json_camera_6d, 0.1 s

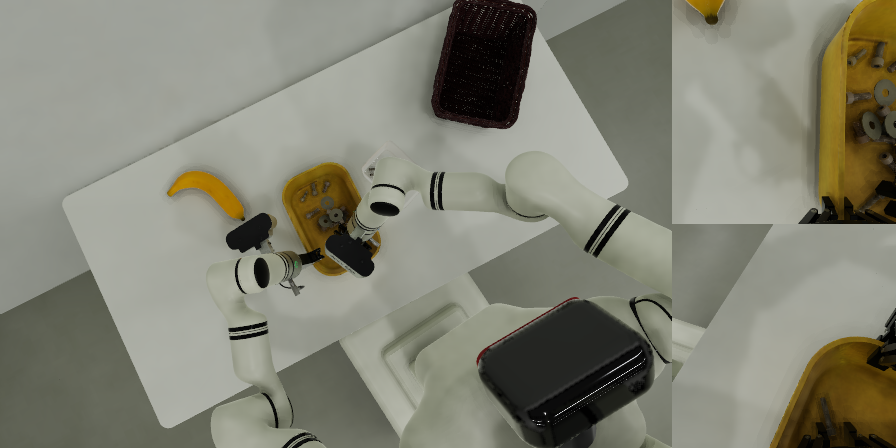R 27 54 978, -18 34 92, -79 -60 7, 19. L -52 81 954, 29 1 96, 85 -47 -25, 9. Camera 1007, 0 -10 -99
{"right": {"position": [0.027, 0.054, 0.978], "rotation": [-0.578, 0.720, -0.384, -0.795, -0.603, 0.066], "gripper": 0.019}, "left": {"position": [-0.052, 0.081, 0.954], "rotation": [-0.446, -0.884, 0.142, 0.848, -0.468, -0.247], "gripper": 0.009}}

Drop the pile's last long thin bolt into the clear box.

{"right": {"position": [0.025, 0.057, 0.983], "rotation": [-0.579, 0.717, -0.387, -0.794, -0.605, 0.067], "gripper": 0.018}, "left": {"position": [-0.052, 0.081, 0.954], "rotation": [-0.446, -0.883, 0.143, 0.848, -0.468, -0.248], "gripper": 0.005}}
